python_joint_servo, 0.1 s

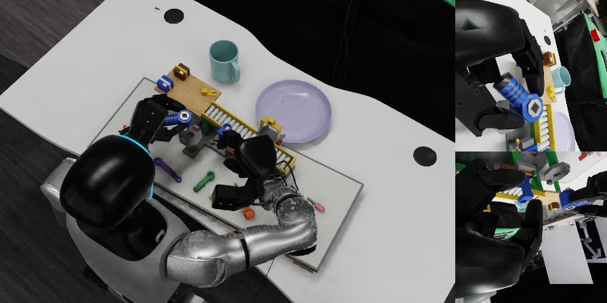R joints -73 -49 111 12 4 -24 -61, 293 -1 181, 4 73 -69, 35 63 69, 25, tips -9 68 131, -8 103 129, -48 45 62. L joints 1 10 -8 -33 0 53 32, 319 131 182, 65 -63 -43, -73 -67 -14, 32, tips 5 -68 132, 6 -105 131, -40 -46 63. Camera -286 -384 1383, 42 27 -86, 55 -84 0
right.servo_j([-1.268, -0.863, 1.943, 0.204, 0.076, -0.417, -1.064])
right.gripper.move(0.025)
right.move_thumb(-0.009, 0.068, 0.131)
right.move_index(-0.008, 0.103, 0.129)
right.move_middle(-0.048, 0.045, 0.062)
left.servo_j([0.012, 0.167, -0.137, -0.579, -0.002, 0.926, 0.559])
left.gripper.move(0.032)
left.move_thumb(0.005, -0.068, 0.132)
left.move_index(0.006, -0.105, 0.131)
left.move_middle(-0.040, -0.046, 0.063)

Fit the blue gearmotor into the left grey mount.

right.gripper.move(0.022)
right.move_index(-0.008, 0.104, 0.129)
left.servo_j([0.002, 0.153, -0.134, -0.551, -0.025, 0.939, 0.545])
left.gripper.move(0.000)
